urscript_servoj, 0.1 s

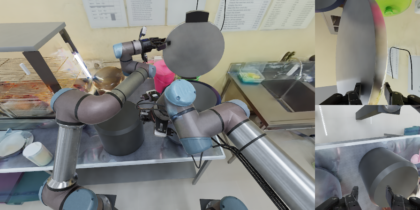R joints 118 -114 110 -113 -82 32, 295 40 402, 33 33 -88, -4 94 34, 54. L joints 70 -51 56 -186 -134 1, 782 -31 571, 44 -90 1, 90 44 0, 46. Camera -85 -9 916, 69 3 -72, 4 -100 0
servoj([2.0583, -1.9946, 1.9272, -1.9678, -1.4225, 0.5543]) # right
rq_move(97) # right
servoj([1.2175, -0.8828, 0.9821, -3.2467, -2.3303, 0.0123]) # left
rq_move(120) # left

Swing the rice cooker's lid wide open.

servoj([2.0965, -1.9947, 1.9731, -2.0289, -1.4125, 0.5925]) # right
rq_move(96) # right
servoj([1.2161, -0.8668, 0.9412, -3.1863, -2.2966, -0.0228]) # left
rq_move(121) # left
